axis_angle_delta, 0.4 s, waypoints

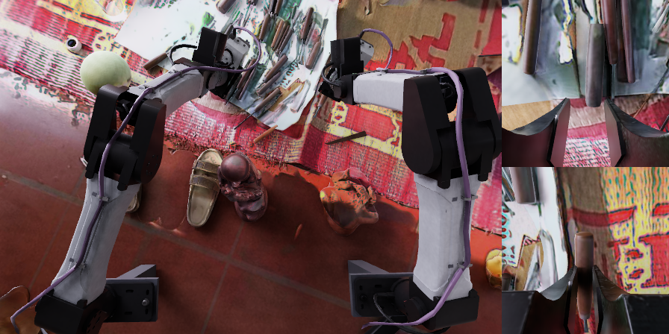R 526 -235 78, 52 -18 -83, -46 -88 -10, 15. L 547 84 62, 44 -26 -86, -61 -79 -7, 38. Camera 177 12 835, 15 -1 -99, -2 -100 1

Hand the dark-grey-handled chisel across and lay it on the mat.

right position: 0.8 -6.1 1.5; rotation: -0.24 -0.09 0.97 22.6; gripper: 0.0
left position: 0.1 -0.1 -0.9; rotation: -0.40 0.43 -0.81 0.9; gripper: 3.8
